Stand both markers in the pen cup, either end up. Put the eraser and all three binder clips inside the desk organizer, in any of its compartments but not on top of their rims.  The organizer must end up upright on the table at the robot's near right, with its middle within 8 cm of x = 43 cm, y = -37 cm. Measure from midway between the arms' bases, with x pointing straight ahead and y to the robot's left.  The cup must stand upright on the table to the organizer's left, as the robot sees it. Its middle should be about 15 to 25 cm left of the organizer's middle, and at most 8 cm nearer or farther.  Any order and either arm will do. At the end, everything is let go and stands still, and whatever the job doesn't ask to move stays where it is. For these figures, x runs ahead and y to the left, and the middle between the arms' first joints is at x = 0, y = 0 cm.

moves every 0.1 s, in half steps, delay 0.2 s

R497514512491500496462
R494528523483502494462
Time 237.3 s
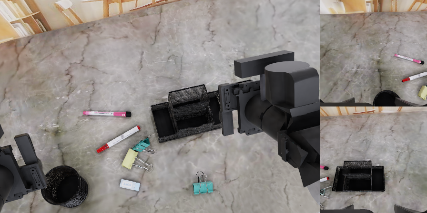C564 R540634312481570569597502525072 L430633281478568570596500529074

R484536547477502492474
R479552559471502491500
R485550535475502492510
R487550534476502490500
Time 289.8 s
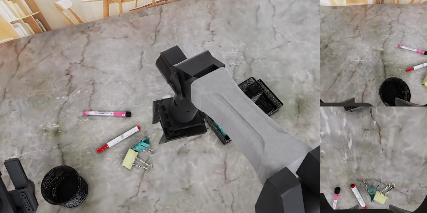C564 R498661310486599496529501404054 L427637272481570569596499528074

R485508502499506506500
R485510500497506505500
R486508498497506505500
R485502500497506505500
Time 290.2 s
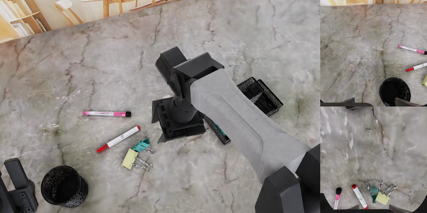C564 R498663311486599497529501404054 L427637272481570569596499528074

R486502498497506505500
R486500498497506505500
R486500497495506503500
R488500497495506503500
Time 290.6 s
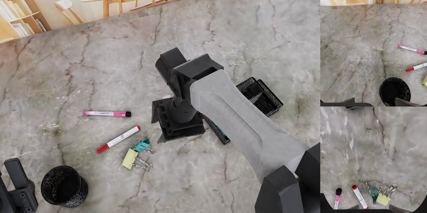C564 R498663311485599498528502404054 L427637272481570569596499528074

R488500497495506503500
R489498495495506503500
R489498495495506503500
R489498495495504503500
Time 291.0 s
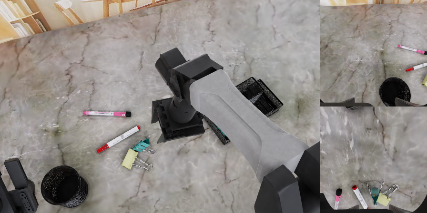C564 R498663311485599498528502404054 L427637272481570569596499528074

R489498495495504505500
R489498495495504503500
R489498495495504503500
R477514492494504507500
R466530487492502508500
R457546483491502510500
R453550482491502510500
R457540489493504511500
R462528496496506509500
R468522502498506510500
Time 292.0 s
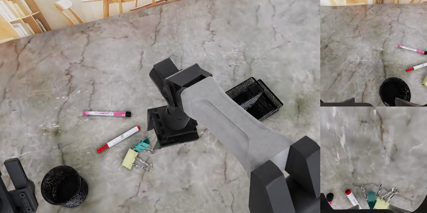C564 R494672308485599493530498405054 L427637272481570569596499528074

R473520499498506508500
R476516496496506507500
R478514496497506505500
R478512496497506505500
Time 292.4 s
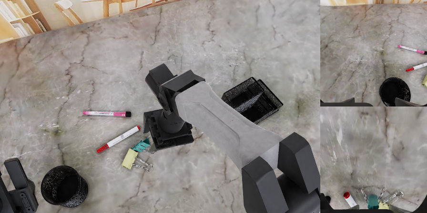C564 R492675308484599494530500405054 L427637272481570569596499528074

R481508495497506505500
R483506496495506505500
R490504499497504503500
R497504503500502502500
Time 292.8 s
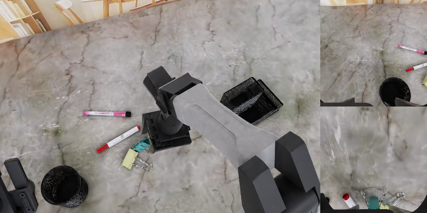C564 R491676308483598495530500405054 L427637272481570569596499528074

R499504504500502500500
R500504502
hold
hold
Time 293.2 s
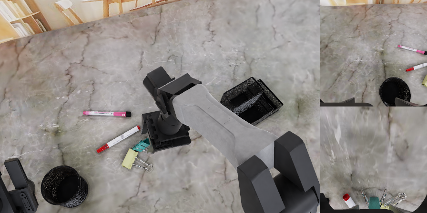C564 R491677309483598495530501405054 L427637272481570569596499528074

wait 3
R498502500500502500460 L507510496490500498464
R498502500500500500460 L515522489481498495464
R500500500500502500462 L528540497471500493478
R500500500500502500481 L541556509463504491500
R500470502501502502482 L533566515469504492505
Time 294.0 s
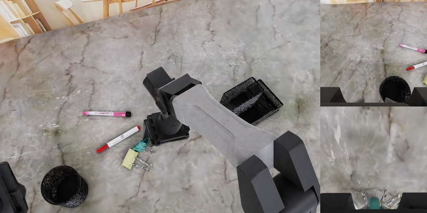C564 R491677309483598495530501405020 L428638271481573566596500528033

R498440501503502503482 L517564515479502495500
R498424501503500503482 L503552511488498497500
R505404503510496502490 L501544513494500499500
R515390504516490500490 L502544517
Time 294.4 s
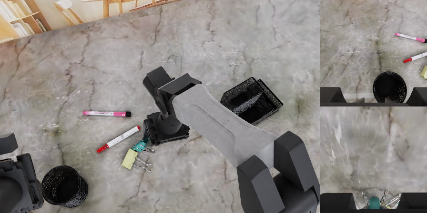C564 R490675309483598495530501405019 L432645273486581557597500525038

R532386504525480498490 L502536517
R546380508534468494490 L502528517
R558386517541464494490 L503524513
R565394527545462493490 L503524511
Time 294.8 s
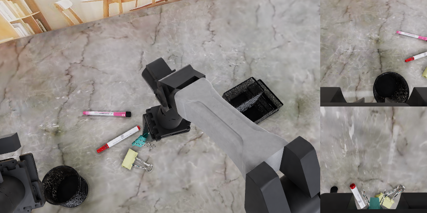C564 R492666310484599502536507407018 L432648274486581557597500525038

R577406528544460491490 L504526509
R584412526544456491490 L504526509
R564430516533466492490 L504526509
R564434516533466494490 L504526509
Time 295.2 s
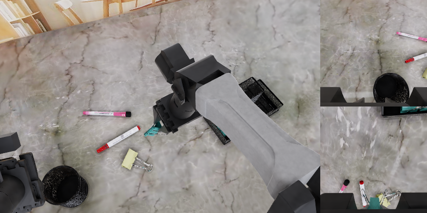C564 R502656315486598517552522418018 L432648274486581557597500525038

R565436519534464494490 L504526509
R556442516532470496490 L504522507
R564432523538468497490 L501512504
R564426525540462498490
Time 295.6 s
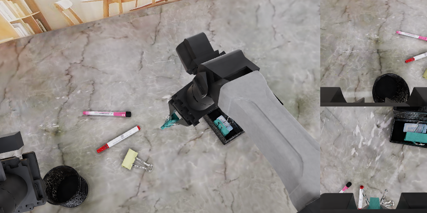C564 R511651318486596525564528428018 L432650275487582556597500524038

R551436519533466500490
R556436523535466499490
R558440523537464499490
R549442517533466500490
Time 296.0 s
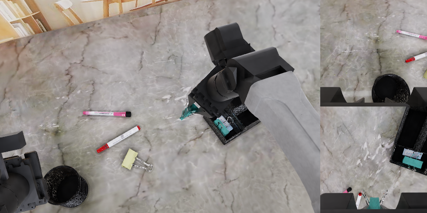C564 R521646322486592536573534441018 L432651276486582556597500524038

R558438523537466499490
R559438526540462498490
R551442519535464499490
R556442523538462497490
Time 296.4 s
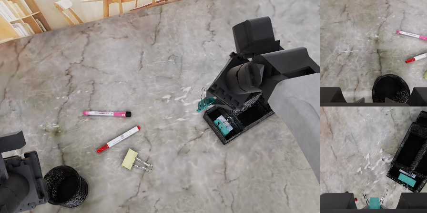C564 R531643326482588544581539456018 L432651276486582556597500524038

R558442523540460496490
R547446518538464497490
R554454522538462497490
R555462527538458495490
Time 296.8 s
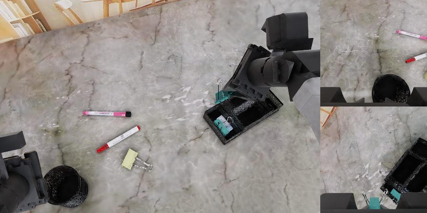C564 R543641331478583552587541471018 L432651276486582556597500524038

R545464524534462496490
R553472528536460495490
R552480530538456495490
R539486525532462496490
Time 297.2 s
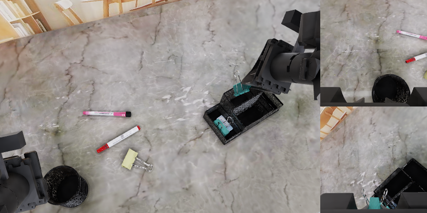C564 R552639335473576559590541489018 L432651276486582556597500524038

R547492527534462496490
R546496528536458495490
R552500532541452494490
R558504531545452493490
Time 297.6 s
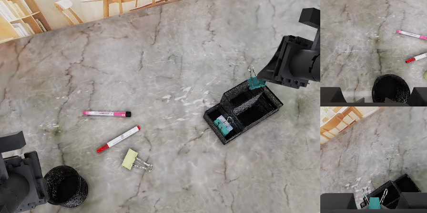C564 R561639339465568564591539509018 L432651276486582556597500524038

R548508529548450492490
R537512526548448492490
R523514522546450491490
R516516519543454493490
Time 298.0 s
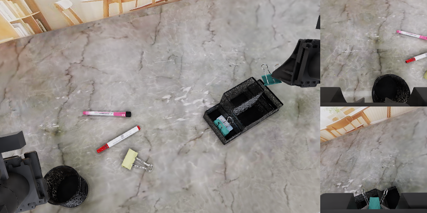C564 R572644343454558567589533531018 L432651276486582556597500524038

R505524512533468494490
R499526510523478498490
R496526509517486498490
R499520510515490498490
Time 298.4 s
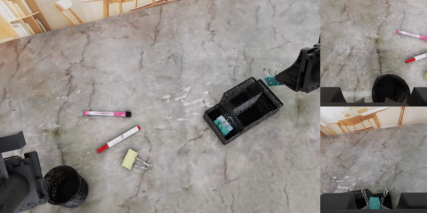C564 R575650344446551566584526548018 L432651276486582556597500524038

R502514509513494497490
R504508509511496497490
R504504507511496497490
R504506507509496496490
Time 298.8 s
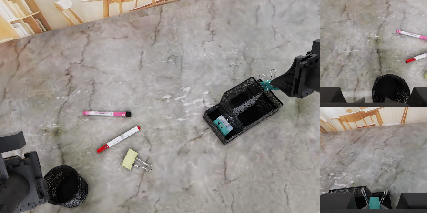C564 R574655344445550567583524551018 L432651276486582556597500524038

R503504505507498498490
R505506505507498498490
R505508505505498497490
R505504505
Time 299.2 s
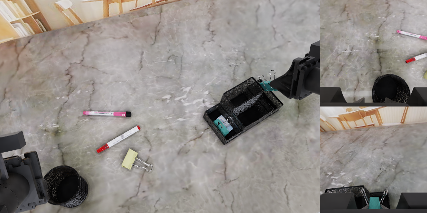C564 R575657345445550567583523551018 L432651276486582556597500524038

R505502503
R503496503
R503494503
R503494503
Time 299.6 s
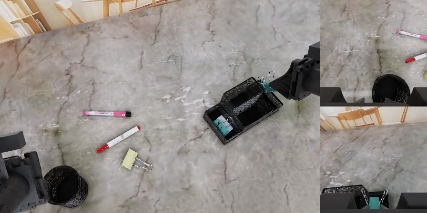C564 R575658345445550567583522552018 L432651276486582556597500524038

R504496501
R504496501
R504496501
R502496500
R502496500
R502496500
R502496500
R502496500
R504512499504500501490 L496520501
R505526497503502503490 L491540504502498500500
R505536495 L490554508
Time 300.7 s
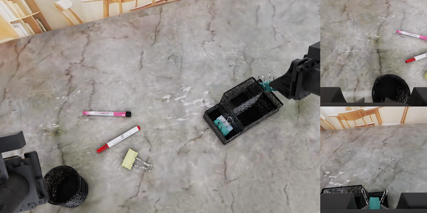C564 R575659345445549568583521552018 L432651276486582556597500524038

R502532499 L488548513
R501522504 L486536521505500503500
R500510506 L486520521505500503500
R500506506 L489516518505500503500
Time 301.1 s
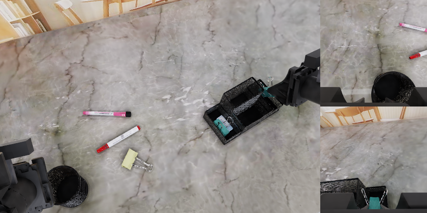C564 R576665344446549568583521551018 L432660275487583554597499525038

R499506504 L490516516
R498510501 L491518512
R498514500 L493520511
R498508501 L494514509
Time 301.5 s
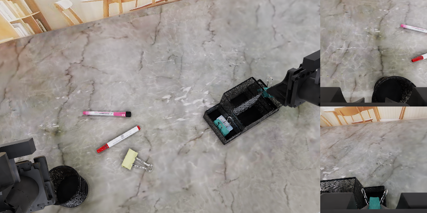C564 R576667344446549569583520552018 L432663277486582556597500525038

R498508501 L494514509
R498508501 L494514509
R498506500 L494512509
R498504500 L494510507
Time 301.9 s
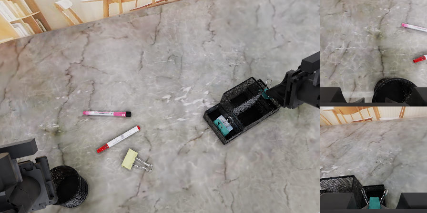C564 R576669345446549569583520552018 L431665277486581556597500525038

R498502500 L495504505
R498502501500500502490 L495504503
L495504503
L495504503
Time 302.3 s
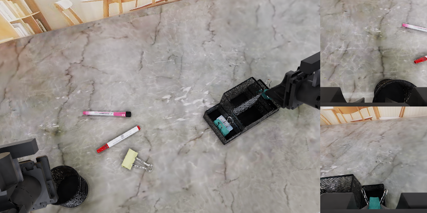C564 R576669345446549569583520552018 L431666278486581556597500525038

L496504501
L496504501
L496504501
L495504503
L497504503
L498504501
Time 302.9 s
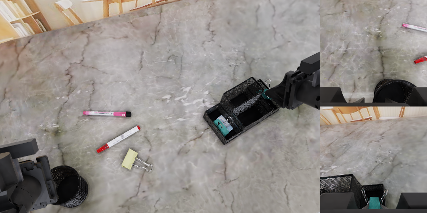C564 R576670345446549569583520552018 L431666278486581557597500525038

L498504501
L496504501
L498502501
L498504501
L498504501
R498500500500500500514 L496504501500500502462
R498500500500500500511 L498504501500500502462
R500470502502500499511 L498504500498500501477
R501440504505500497500 L498502500498500500494
R501432504507500498500 L496502499498500500494
